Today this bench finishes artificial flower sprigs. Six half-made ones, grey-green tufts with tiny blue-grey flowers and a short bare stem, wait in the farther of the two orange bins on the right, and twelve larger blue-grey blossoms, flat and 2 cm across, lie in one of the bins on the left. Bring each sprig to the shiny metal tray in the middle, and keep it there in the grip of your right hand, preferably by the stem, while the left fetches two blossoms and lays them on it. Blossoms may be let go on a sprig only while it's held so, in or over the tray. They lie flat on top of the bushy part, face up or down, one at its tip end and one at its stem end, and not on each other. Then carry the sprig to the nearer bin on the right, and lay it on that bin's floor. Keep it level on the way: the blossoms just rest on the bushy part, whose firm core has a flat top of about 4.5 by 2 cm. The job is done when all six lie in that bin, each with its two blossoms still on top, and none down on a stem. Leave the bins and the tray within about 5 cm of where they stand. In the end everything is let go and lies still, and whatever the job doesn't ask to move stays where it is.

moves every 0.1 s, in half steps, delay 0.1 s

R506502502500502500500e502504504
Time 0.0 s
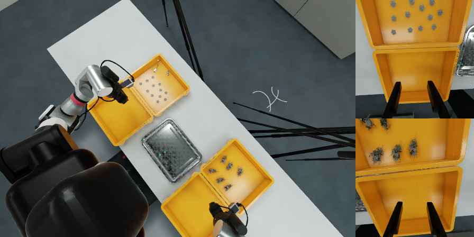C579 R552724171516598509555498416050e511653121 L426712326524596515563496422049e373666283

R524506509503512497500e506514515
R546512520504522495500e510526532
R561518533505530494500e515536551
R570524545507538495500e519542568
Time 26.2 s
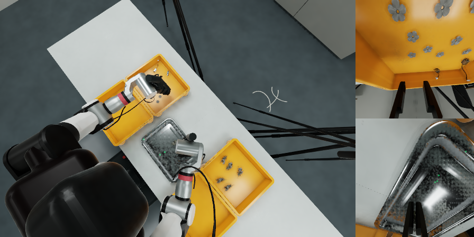C579 R510745255506600497465500406003e503673188 L480738358517595527425495566031e412671291

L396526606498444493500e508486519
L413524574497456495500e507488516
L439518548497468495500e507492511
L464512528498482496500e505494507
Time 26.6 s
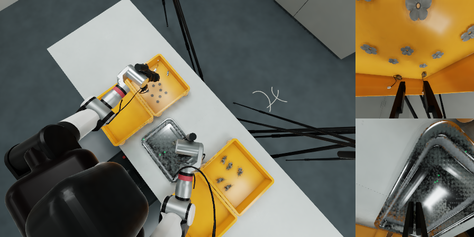C579 R510745255506600497465500406003e503673188 L461744375511595530408499538031e413669294

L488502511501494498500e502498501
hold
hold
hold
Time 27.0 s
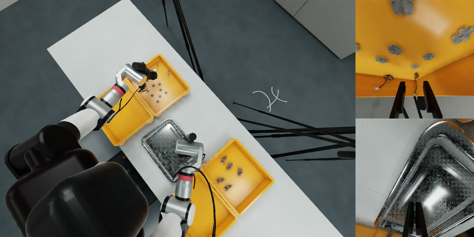C579 R510745255506600497465500406003e503673188 L459744377511595530407500535031e413668295

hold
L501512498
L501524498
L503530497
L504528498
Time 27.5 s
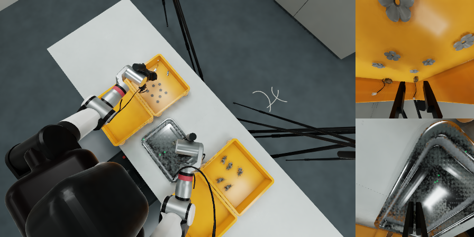C579 R510745255506600497465500406003e503673188 L459748376511595531406499535031e415668295

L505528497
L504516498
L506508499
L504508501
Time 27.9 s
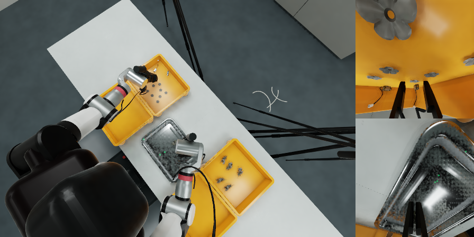C579 R510745255506600497465500406003e503673188 L459753376511595530406500535031e417667296

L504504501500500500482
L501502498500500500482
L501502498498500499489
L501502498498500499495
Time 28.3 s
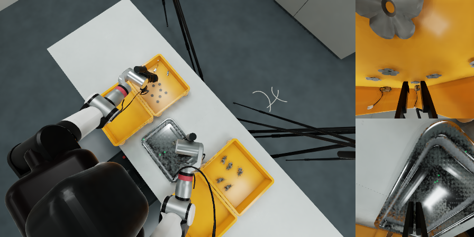C579 R510745255506600497465500406003e503673188 L459753376512594531407500535019e418666296

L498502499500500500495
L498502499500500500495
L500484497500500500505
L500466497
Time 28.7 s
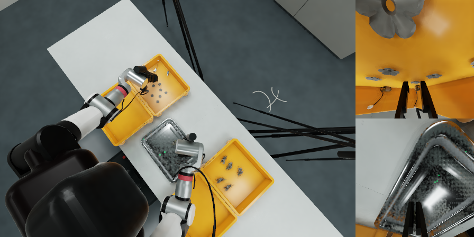C579 R510745255506600497465500406003e503673188 L459752376512595530406500535019e416667296

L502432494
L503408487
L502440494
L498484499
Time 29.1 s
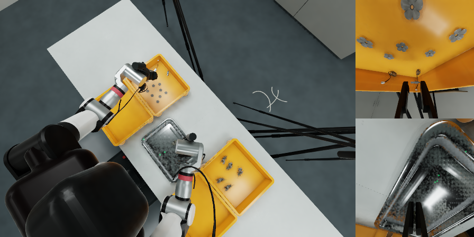C579 R510745255506600497465500406003e503673188 L460738374512594531407500536019e411670292

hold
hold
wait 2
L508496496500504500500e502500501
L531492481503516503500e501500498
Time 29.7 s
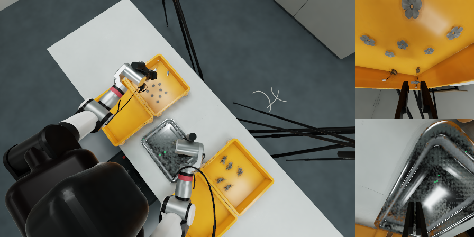C579 R510745255506600497465500406003e503673188 L460738374512594531407500536019e410671292

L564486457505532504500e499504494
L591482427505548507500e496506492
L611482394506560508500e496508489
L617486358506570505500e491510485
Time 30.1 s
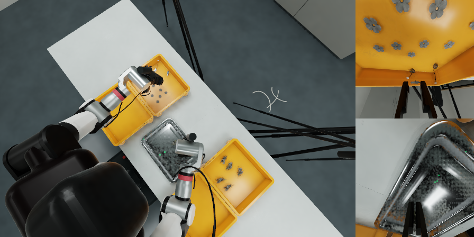C579 R510745255506600497465500406003e503673188 L478734359518594529423495564019e409672290

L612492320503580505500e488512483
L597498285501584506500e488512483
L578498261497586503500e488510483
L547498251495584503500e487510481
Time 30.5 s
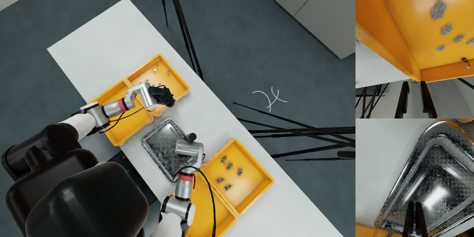C579 R510745255506600497465500406003e503673188 L499733316529594516473493596019e407674287

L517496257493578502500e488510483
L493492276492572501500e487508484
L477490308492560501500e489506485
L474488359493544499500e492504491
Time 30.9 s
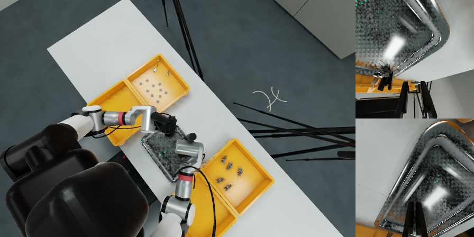C579 R510745255506600497465500406003e503673188 L499731271531595495524498597019e405676284

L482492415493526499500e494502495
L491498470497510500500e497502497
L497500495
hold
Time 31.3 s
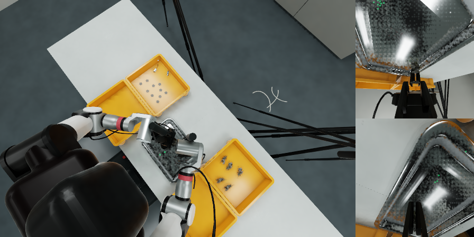C579 R510745255506600497465500406003e503673188 L497730260530595488535500594019e404676283

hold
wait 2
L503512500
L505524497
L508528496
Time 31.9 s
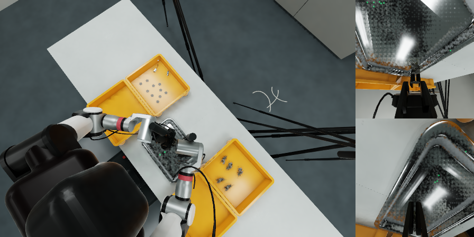C579 R510745255506600497465500406003e503673188 L498733260530595488535500594019e404676282

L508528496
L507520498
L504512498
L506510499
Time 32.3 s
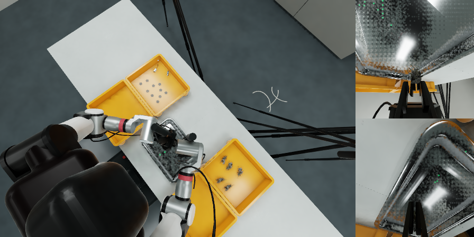C579 R510745255506600497465500406003e503673188 L498737259530595488535501594019e405677280

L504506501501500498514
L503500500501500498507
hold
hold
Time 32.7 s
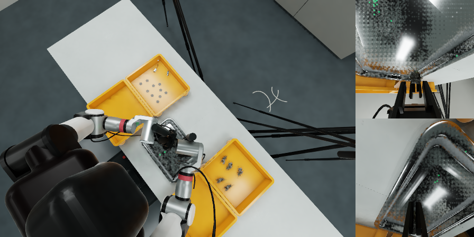C579 R510745255506600497465500406003e503673188 L499738259530595489535500594026e405677280

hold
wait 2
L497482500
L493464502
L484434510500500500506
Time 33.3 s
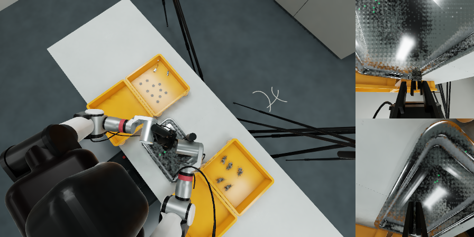C579 R510745255506600497465500406003e503673188 L498734259531594489535500594026e405677281

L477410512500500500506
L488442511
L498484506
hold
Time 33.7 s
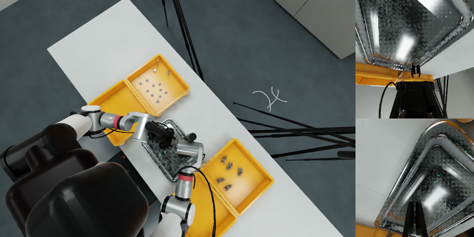C579 R510745255506600497465500406003e503673188 L496723260531594488535500594031e403675284

hold
L498508527501492506500e503498505
L496524593503466515500e508496509
L484540671504436527500e510492516
L460546721500412534500e513488521
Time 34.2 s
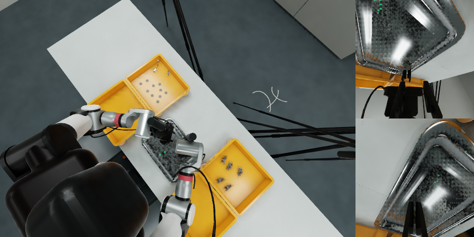C579 R510745255506600497465500406003e503673188 L494728278522597495511502599031e404674286

L427542736496398536500e514486524
L403534715493394533500e512486523
L393526671489402529500e510488519
L405518618488422521500e509490515
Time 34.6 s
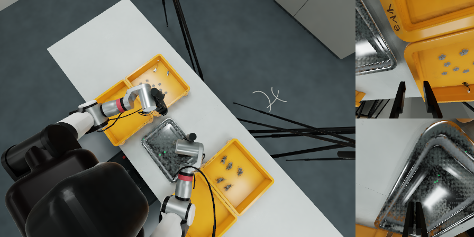C579 R510745255506600497465500406003e503673188 L475736321498600498440501580031e406672290

L439510564493452512500e504494511
L477502522496480505500e502496504
L498498506
hold
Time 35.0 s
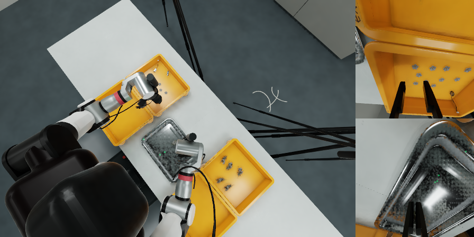C579 R510745255506600497465500406003e503673188 L467737329494600493424500565031e407671291

hold
hold
R505498494502502501498e502502491
R519496471502504504498e507506469
R538492435501508508498e514510442
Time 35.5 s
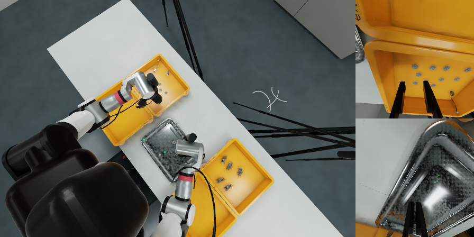C579 R511744253505600499464500407003e504674184 L468737329494600493424500565031e407671291

R556484404501510508498e518512416
R568474380502510507498e519508396
R572462362502506504498e517500385
R571452351e514490379
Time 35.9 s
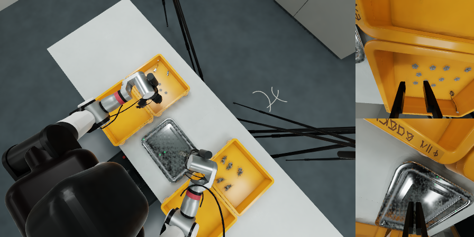C579 R524738231499600500460500408003e507674167 L468737329494600493424500565031e407671291

R564444353499498494498e509480383
R551440363498494490498e504474392
R536442382495492491498e501472408
R524454408494492492498e500474430
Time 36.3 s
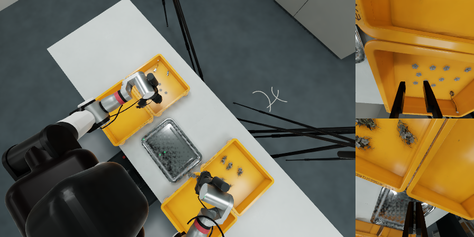C579 R534726203504600499464501407003e508671147 L468737329494600493424500565031e407671291

R513472443497494495498e499482457
R505488475e498492480
R501498493
hold
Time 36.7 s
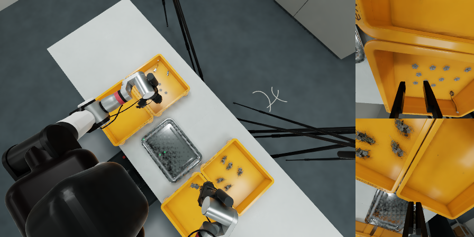C579 R536722197506600498466500406003e508668139 L468737329494600493424500565031e407671291

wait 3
R506514492e495500496
R518550478502500501498e486504491
R527590458e473508486
R526614434e464510483
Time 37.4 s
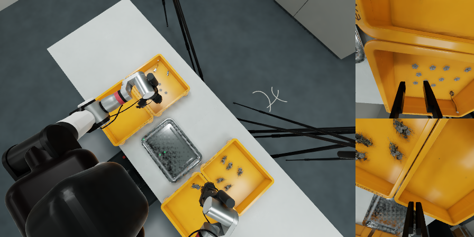C579 R540732193507600499467501405003e506669138 L468737329494600493424500565031e407671291

R519606427497502500498e466508485
R507572441e478506489
R500530474e490502497
R499506494
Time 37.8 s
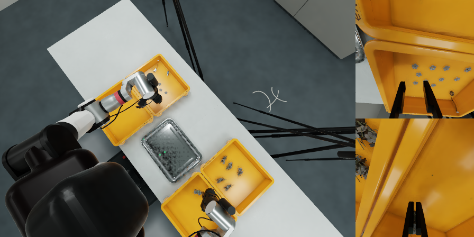C579 R542747182506600498467500406003e501670136 L468737329494600493424500565031e407671291

hold
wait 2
R502514501
R502526501
R499530502
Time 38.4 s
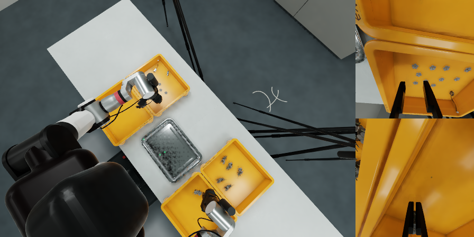C579 R543750181507600498466500406003e501670136 L468737329494600493424500565031e407671291

R497526503
R497518503
R499512504
R499506504500500500514
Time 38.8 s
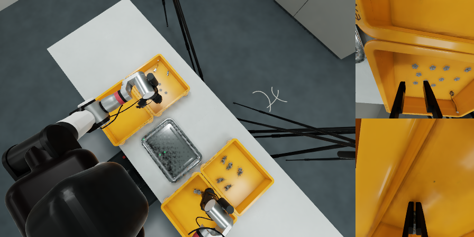C579 R542754181506600498466500406003e501671137 L468737329494600493424500565031e407671291

R497502503500500500514
R497502503500498500510
hold
hold
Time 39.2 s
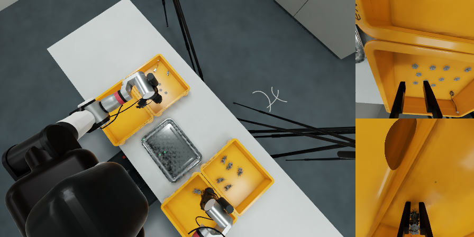C579 R542754182507600498467500406016e501671137 L468737329494600493424500565031e407671291

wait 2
R502480501
R500462500
R510430500500502500521
R516408503500502500521
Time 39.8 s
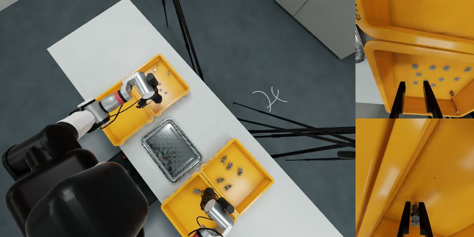C579 R542746182505600498467500406025e503670137 L468737329494600493424500565031e407671291

R542402519500484497511
R558406530500466497500
R543442523501478498500e563462503
R515482507e528476492
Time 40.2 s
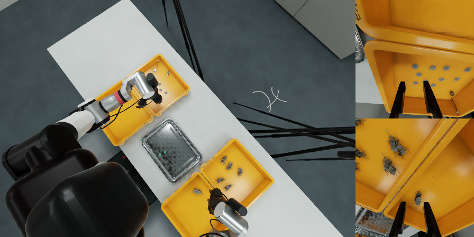C579 R550729187507600499480501402036e511665137 L468737329494600493424500565031e407671291

R498500496
hold
hold
R510502500500498497500e502500504
R535508511502494494500e508506522
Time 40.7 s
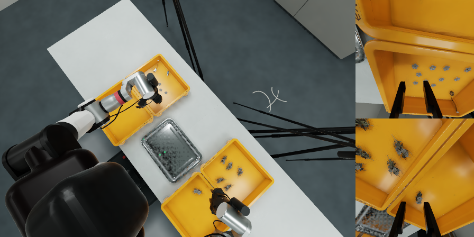C579 R551730186507600499481500402036e514664138 L468737329494600493424500565031e407671291

R563516524502490491500e514514546
R580520535503488490500e521516569
R581522543503484490500e523514582
R570524547502478494500e523510589
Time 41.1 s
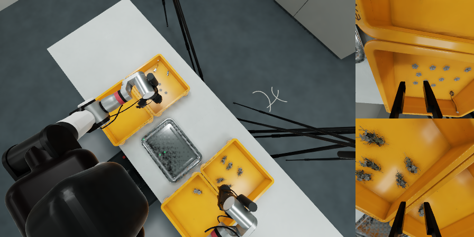C579 R566734191514599500492502400036e517666149 L468737329494600493424500565031e407671291

R552526550498476499500e521502590
R532524550499476502500e519496581
R516518544499478502500e512496564
R508510528499488502500e505496541
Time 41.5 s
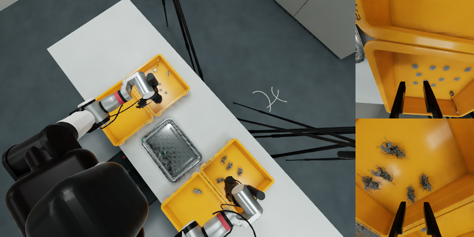C579 R573739200514599501510500401036e521666163 L468737329494600493424500565031e407671291

R501502514e502498517
hold
hold
hold
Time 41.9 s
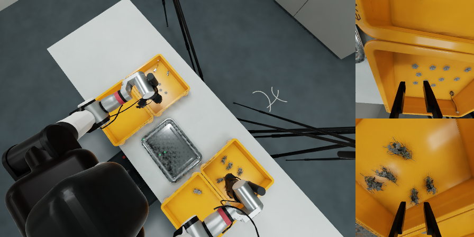C579 R573739202514599501512500401036e521666167 L468737329494600493424500565031e407671291

hold
R493510499500498503500
R486520499501498506500
R483526499499498507500
R482524500501498506500
R483522502499496504500
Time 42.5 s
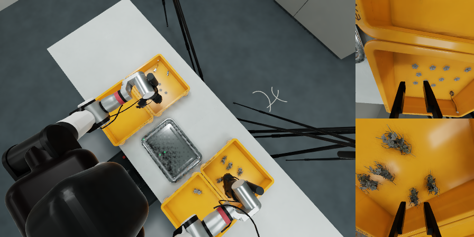C579 R571744201510599502513500401036e521666168 L468737329494600493424500565031e407671291

R488526498
R496528499
R500528500
R499530502
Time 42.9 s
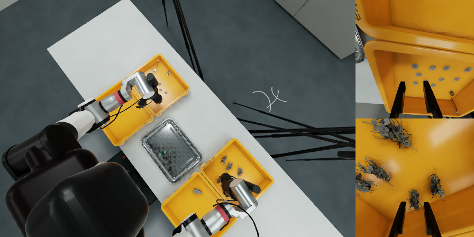C579 R569749201509600501514500401036e521666169 L468737329494600493424500565031e407671291

R499524502
R499516502
R500512500
R500506500500500500473
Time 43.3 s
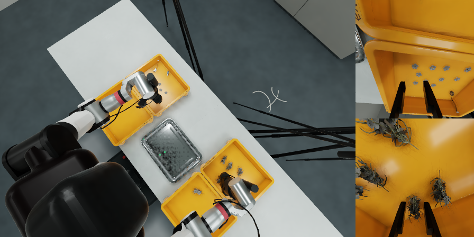C579 R569753201509600501514500401036e521665171 L468737329494600493424500565031e407671291

R499502502500500500473
R500500503500500500485
R502500501500500500488
R502500501500500500488
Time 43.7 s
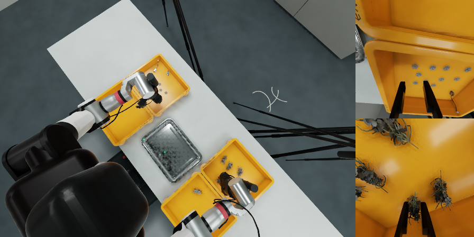C579 R569753201509600501514500401022e521665171 L468737329494600493424500565031e407671291

R500500500500500500488
R500482500
R500464500
R496434502
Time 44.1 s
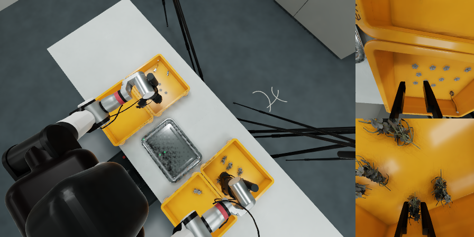C579 R569750202508600501514500401022e521666170 L468737329494600493424500565031e407671291

R491410505
R473404520501516498490
R455408530501532498490
R440418541501532498490e485512487
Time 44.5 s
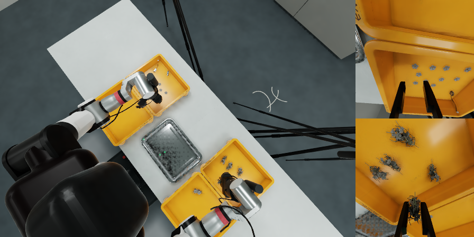C579 R563730206509600500501500400022e520667165 L468737329494600493424500565031e407671291

R436422546500528500490e524478455
R433424543500512500490
R435424537
R462456523e537462484
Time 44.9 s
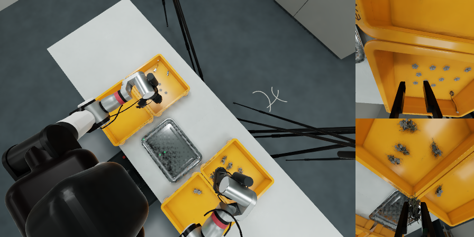C579 R548714216508600500487501401022e523664159 L468737329494600493424500565031e407671291

R495486503e518482494
R501500496
R501500498
hold
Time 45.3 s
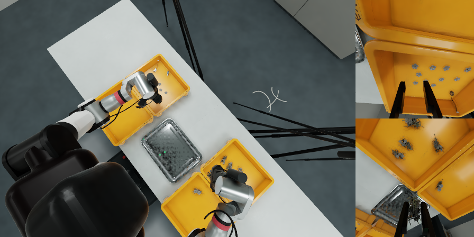C579 R548712217509600500489501401022e525662159 L468737329494600493424500565031e407671291

R491516508499504502490e495506509
R464558538496514505490e480526530
R420606574496522507490e456546557
R377634598496524507490e432558576
R344636610496522505490e416556586
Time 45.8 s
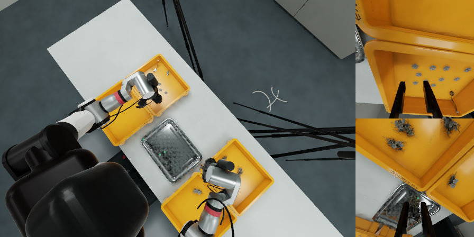C579 R534731229505600496473498404022e517668168 L468737329494600493424500565031e407671291

R326620613497516500490e408546590
R329592603501508496490e410532581
R359560583505504494490e424518564
R408532551e453508539
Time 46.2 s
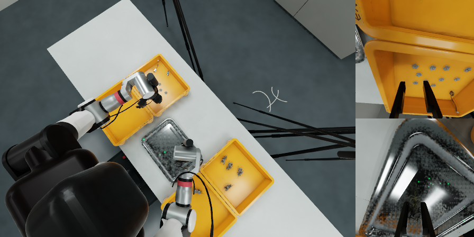C579 R501752250507600496464499407022e502675182 L468737329494600493424500565031e407671291

R465510520e480502517
R496502505
hold
hold
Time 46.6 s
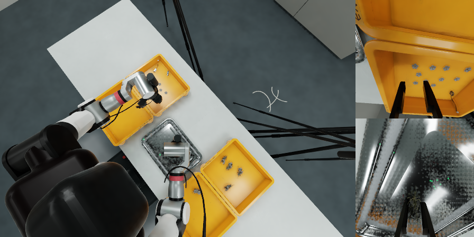C579 R496753253508600497464500407022e498676186 L468737329494600493424500565031e407671291

hold
R499500502500500500514
R500500500500500500513
R500500500500500500510
hold
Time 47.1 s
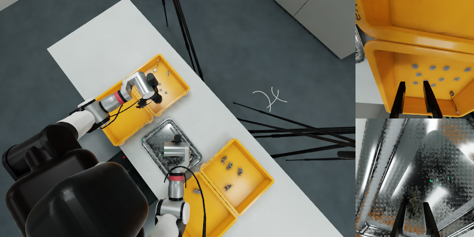C579 R496753253508600497464500407034e498676186 L468737329494600493424500565031e407671291

hold
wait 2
R511500496502500501500
R522502492502500504500
R523504491502500504500
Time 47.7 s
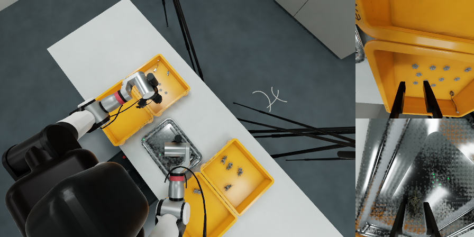C579 R498753253506600498465500406034e499676185 L468737329494600493424500565031e407671291

R522504489502500504500e536490488
R523504488502500507500e540486486
R527502489
R522500492500500503500
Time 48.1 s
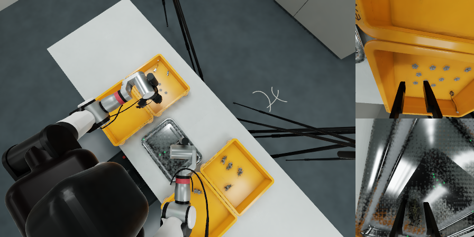C579 R502754251503600499465500406034e504674183 L468737329494600493424500565031e407671291

R521498494502502504500
R525500492502502504500
R514500493e521490494
R507500495499500502476e517492496
